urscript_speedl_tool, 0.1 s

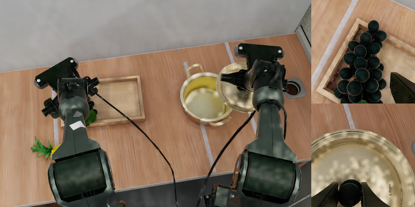R 257 825 475, 6 90 44, 99 -1 -12, 23. L -242 863 443, -26 89 37, 81 -2 59, 88. Camera 973, 0 90 44, 100 0 0

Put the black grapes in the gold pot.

speedl(in_tool([0.033, 0.143, 0.008, -0.14, 0.01, 0.21]), a=5) # right
rq_move(255) # right
speedl(in_tool([0.011, 0.017, 0.007, 0.01, 0.07, 0.12]), a=5) # left
rq_move(27) # left
